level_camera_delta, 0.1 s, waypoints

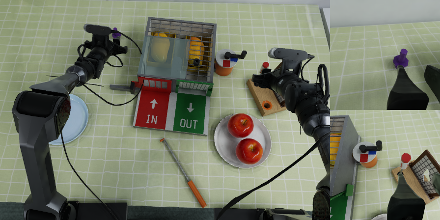R 314 682 392, 7 74 66, 99 2 -13, 46. L -190 786 603, 16 49 86, 98 0 -18, 35. Camera 850, 0 92 38, 100 0 0

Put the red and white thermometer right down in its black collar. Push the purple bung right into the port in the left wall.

R501495504501500500499 L496495504502499499501
